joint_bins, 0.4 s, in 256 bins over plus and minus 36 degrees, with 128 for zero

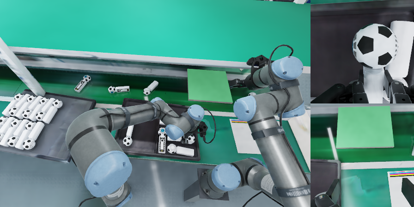R joints -72 -55 -111 -76 82 15, 382 -363 418, 48 1 -88, -1 -100 -1, 87. L joints -137 -96 -117 -59 92 42, 223 -120 102, 0 5 -100, -100 0 0, 30. Camera -181 36 1039, 57 2 -82, 7 -100 2

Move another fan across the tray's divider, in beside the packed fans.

128 128 128 128 128 128 254 129 127 122 140 125 128 0
